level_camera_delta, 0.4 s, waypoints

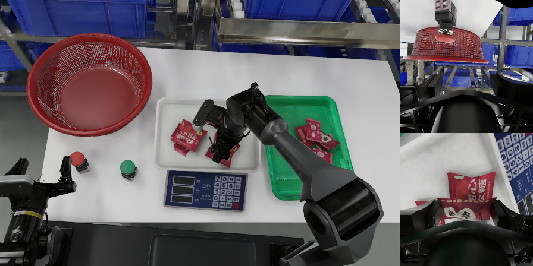R 136 725 300, -2 100 4, -46 3 -89, 70. L -301 708 221, -5 30 95, -100 5 -7, 86. Camera 857, 9 91 41, 100 -10 0

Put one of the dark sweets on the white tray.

R500514494495498498494 L500500500
